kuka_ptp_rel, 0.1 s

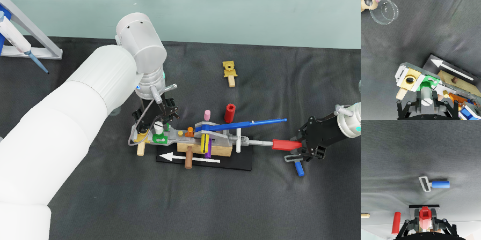R joints 87 26 -126 -45 -122 4 -61, 543 -178 66, 0 50 -87, -100 1 0, 20. L joints -94 6 138 -34 144 44 68, 547 124 110, -9 -7 -99, 45 -89 2, 19. Camera 141 45 955, 45 4 -89, 8 -100 0

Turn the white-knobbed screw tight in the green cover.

R: PTP_REL {A1 0.36, A2 -0.09, A3 -0.07, A4 -0.59, A5 -0.17, A6 -0.70, A7 0.27}
R: GRIP(17.2)
L: GRIP(15.8)
